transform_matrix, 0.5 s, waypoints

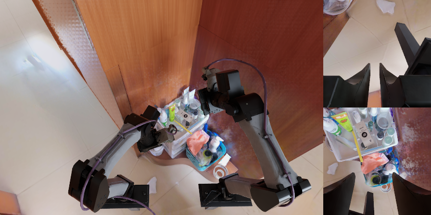R 285 -142 546, 68 21 -70, 34 -94 6, 58. L 173 130 358, 3 -20 -98, -98 -21 2, 13. Camera -146 43 1160, 57 1 -82, -1 -100 -2
right matrix: 0.642 0.344 0.685 0.285 0.282 -0.937 0.206 -0.142 0.713 0.061 -0.699 0.546; gripper: 0.058
left matrix: 0.212 -0.977 0.026 0.173 -0.957 -0.214 -0.196 0.130 0.198 0.016 -0.980 0.358; gripper: 0.013

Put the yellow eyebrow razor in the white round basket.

right matrix: 0.636 0.449 0.628 0.286 0.413 -0.885 0.216 -0.122 0.652 0.122 -0.748 0.472; gripper: 0.050
left matrix: 0.332 -0.941 0.067 0.163 -0.914 -0.338 -0.224 0.206 0.234 0.013 -0.972 0.371; gripper: 0.012
